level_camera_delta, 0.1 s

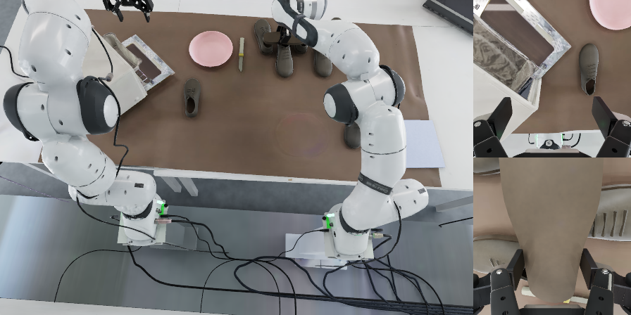R 186 995 912, -15 99 9, 5 10 -99, 62. L -343 753 758, 3 100 -8, 100 -3 -7, 88. Camera 1085, 0 94 33, 100 0 0

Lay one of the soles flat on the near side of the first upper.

R499485503500500500460
